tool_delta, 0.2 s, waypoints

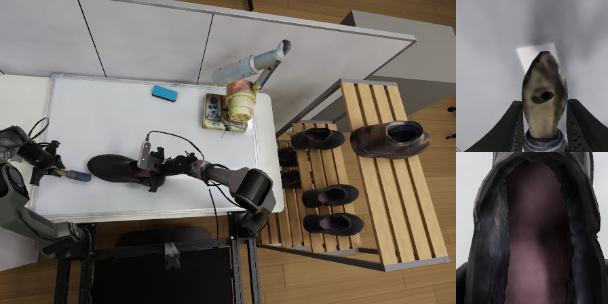R -86 956 209, -61 79 6, 10 0 100, 74. L -390 1003 201, 26 95 -20, 16 17 97, 25. Camera 1057, 23 93 30, 97 -24 0

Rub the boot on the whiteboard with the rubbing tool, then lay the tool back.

R497500502500498499459 L492507499501498498475
